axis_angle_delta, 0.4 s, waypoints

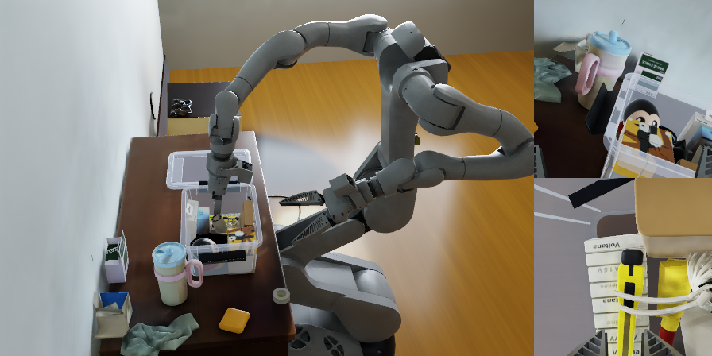R 550 25 60, 11 -14 -98, 7 99 -13, 25. L 355 258 188, 92 0 -40, 14 -94 32, 119. Camera 553 1570 1242, -9 -82 -56, -99 10 0

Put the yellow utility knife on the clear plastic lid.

right position: -0.3 0.1 -1.6; rotation: -0.65 0.71 0.25 0.2; gripper: 2.7
